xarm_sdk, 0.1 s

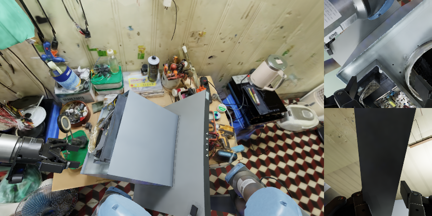R 58 -14 348, 83 -42 36, 17 82 55, 51. L 286 369 376, -14 -83 -54, 76 26 -59, 87. Camera 122 165 979, 46 -16 -87, -17 -98 9
right.set_servo_cartesian([58.2, -14.2, 348.5, 56.3, 49.0, 36.6])
right.set_gripper_position(496)
left.set_servo_cartesian([285.9, 369.0, 375.7, -132.2, 36.7, 142.0])
left.set_gripper_position(847)

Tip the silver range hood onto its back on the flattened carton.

right.set_servo_cartesian([59.2, -9.3, 341.3, 57.0, 48.7, 36.7])
right.set_gripper_position(491)
left.set_servo_cartesian([286.0, 368.1, 376.7, -132.1, 36.7, 142.1])
